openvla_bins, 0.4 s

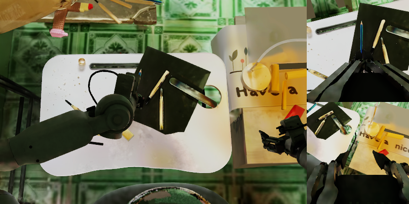R 340 73 1098, -23 -30 93, 92 -37 10, 69. L -61 -26 1219, 11 -18 98, 97 24 -7, 6. Camera 1220, 0 -25 -97

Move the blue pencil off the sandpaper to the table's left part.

128 128 128 128 128 128 194 126 126 127 129 128 127 0
